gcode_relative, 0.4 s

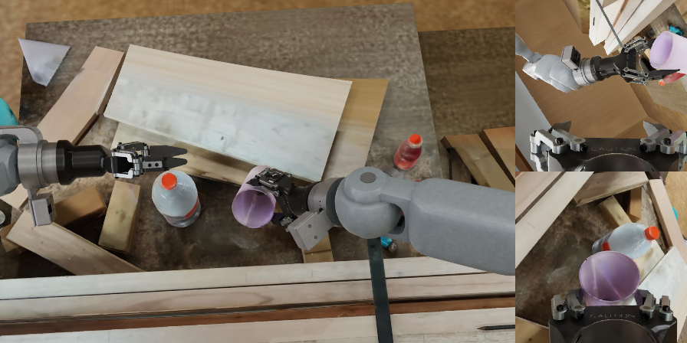R 465 2 194, 32 52 -79, 72 40 56, 71. L 480 111 384, 3 -100 -7, 52 8 -85, 101. Camera 111 25 1297, 35 -2 -94, -6 -100 0

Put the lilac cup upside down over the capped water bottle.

T1 G91 G1 X0.9 Y-2.0 Z51.8 A-0.7 B-30.2 C12.9 S29.4
T2 G91 G1 X0.0 Y-0.7 Z0.5 A0.0 B0.0 C0.0 S101.0
